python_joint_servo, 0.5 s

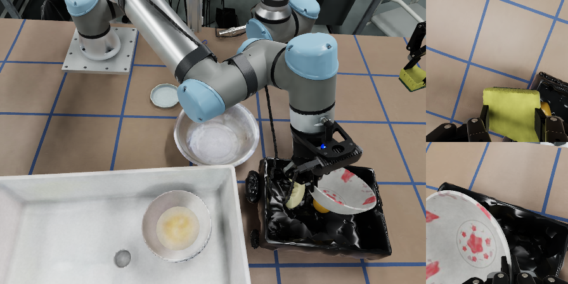R joints 127 -45 50 -123 -90 20, 651 275 237, 35 28 -90, 32 -93 -17, 6. L joints -56 -81 -94 -93 92 -76, 436 507 366, -1 0 -100, 94 35 -1, 47. Camera 870 18 798, -50 6 -86, 1 100 6
right.servo_j([2.209, -0.778, 0.877, -2.150, -1.565, 0.351])
right.gripper.move(0.006)
left.servo_j([-0.984, -1.422, -1.636, -1.630, 1.601, -1.319])
left.gripper.move(0.047)

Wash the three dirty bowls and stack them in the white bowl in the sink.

right.servo_j([2.289, -0.792, 0.986, -2.452, -1.831, 0.017])
right.gripper.move(0.000)
left.gripper.move(0.007)
